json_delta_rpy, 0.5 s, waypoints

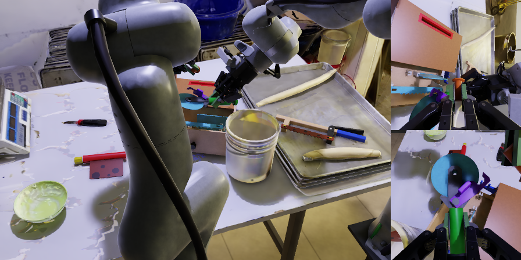R 538 45 188, -2 75 -66, 100 5 2, 25. L 602 96 283, 13 -70 -71, -8 -72 69, 14. Camera -482 407 966, 74 -22 -64, -29 -96 -1

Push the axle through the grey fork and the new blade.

{"right": {"position": {"x": -9.6, "y": -9.0, "z": 2.6}, "rotation": {"roll": -0.9, "pitch": -1.3, "yaw": 0.0}, "grip": 0.00}, "left": {"position": {"x": -47.1, "y": 4.9, "z": 44.0}, "rotation": {"roll": 16.0, "pitch": 30.1, "yaw": 43.1}, "grip": 0.00}}
